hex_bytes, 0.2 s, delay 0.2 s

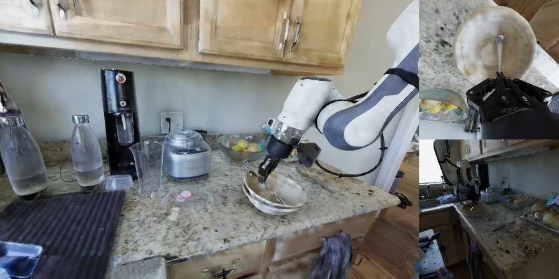R 199 305 520, -20 96 18, -67 0 -75, 6. Camera 398, 2 31 95, 100 -5 0

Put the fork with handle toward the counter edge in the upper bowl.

803800804800800800FFF
